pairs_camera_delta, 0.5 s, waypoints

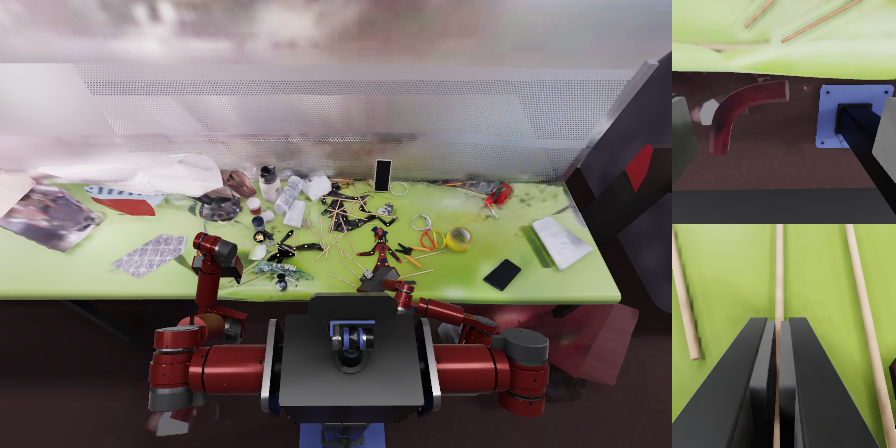R 114 229 1420, -43 5 90, 73 -56 39, 2. L -402 204 1289, 2 55 83, 100 -1 -1, 78. Camera 1314, 0 -57 -82

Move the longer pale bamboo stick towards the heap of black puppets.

R: position x=-5 y=-13 z=-14 rotation rx=+0.3 ry=-1.0 rz=-1.6 grip=-2
